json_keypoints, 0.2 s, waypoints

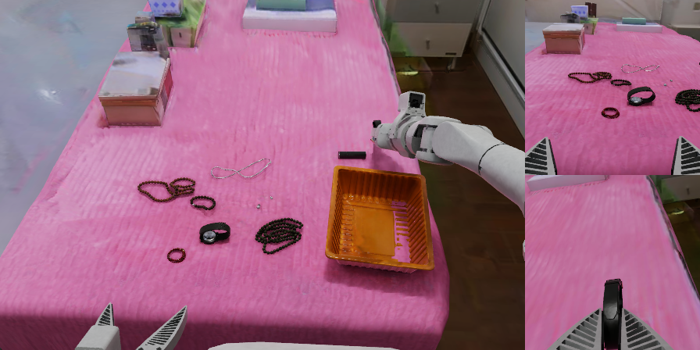R 881 -222 71, 80 12 -59, 2 -98 -18, 15. L 336 248 104, 92 -3 -39, -2 -100 3, 119. Camera -57 21 805, 72 5 -69, 5 -100 -2
{"right": {"points": [785.2, -237.1, 142.2, 880.4, -205.0, 74.2, 881.1, -239.7, 68.0]}, "left": {"points": [225.5, 251.3, 150.3, 334.7, 178.3, 106.0, 337.3, 317.1, 101.4]}}

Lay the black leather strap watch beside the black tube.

{"right": {"points": [787.3, -237.0, 131.1, 882.5, -207.0, 62.8, 882.8, -236.8, 56.9]}}
